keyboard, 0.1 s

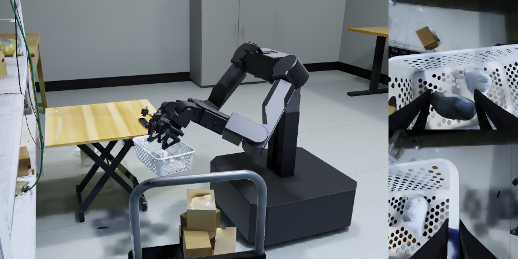R -198 668 1704, -48 73 -49, -51 23 83, 11. L -131 625 1545, -57 81 -13, -36 -11 93, 58. Camera 1200, 0 34 94, 100 0 0

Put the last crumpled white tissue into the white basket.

R> x11 L> f15 s2 x4
